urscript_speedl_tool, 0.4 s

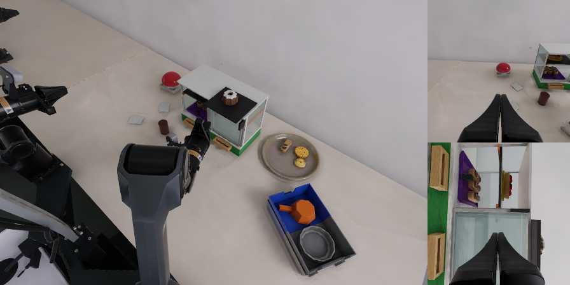R -23 556 516, 29 7 95, 2 -100 7, 0. L -459 456 566, 60 23 77, 79 1 -62, 0. Camera 698, 0 78 63, 100 0 0

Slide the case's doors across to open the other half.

speedl(in_tool([-0.139, 0.027, -0.047, 0.09, -0.13, 0.04]), a=5) # right
rq_move(255) # right
speedl(in_tool([0.000, 0.000, 0.000, 0.00, 0.00, 0.00]), a=5) # left
rq_move(255) # left
